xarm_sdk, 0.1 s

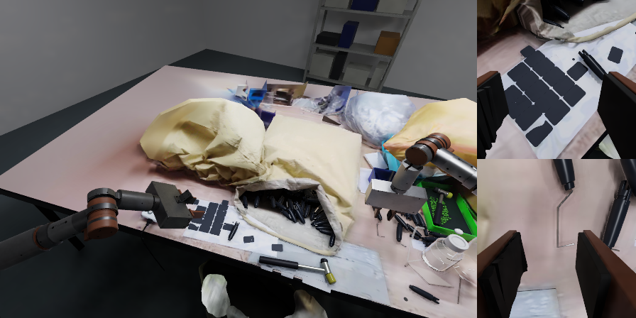R 605 -517 87, 3 -13 -99, -36 -93 11, 32. L 595 125 142, 39 -63 -67, -85 -52 0, 54. Base. Camera 152 -2 751, 74 -2 -67, -1 -100 1
right.set_servo_cartesian([605.3, -517.0, 86.8, 173.9, -4.5, -20.9])
right.set_gripper_position(377)
left.set_servo_cartesian([595.2, 125.0, 142.1, -179.6, -48.1, -59.0])
left.set_gripper_position(639)
base.move(0.0, 0.0, 0.0)

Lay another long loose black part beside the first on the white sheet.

right.set_servo_cartesian([589.8, -583.7, 65.6, 169.4, -5.5, -30.2])
right.set_gripper_position(351)
left.set_servo_cartesian([595.4, 125.1, 142.1, -179.6, -48.1, -59.0])
left.set_gripper_position(641)
base.move(0.0, 0.0, -0.3)
